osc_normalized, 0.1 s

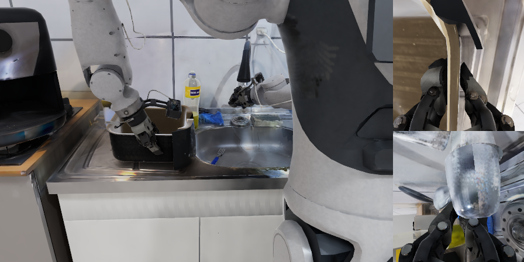R 643 123 84, 80 49 -34, -9 -47 -88, 0. L 259 394 53, 17 -43 -89, -99 -5 -16, 4. Camera -481 315 431, 92 -4 -40, -4 -100 0

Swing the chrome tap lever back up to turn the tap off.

[0.000, -0.003, 0.033, 0.005, -0.011, 0.012, 1.00, 0.001, -0.001, -0.006, 0.000, 0.000, 0.000, 1.00]
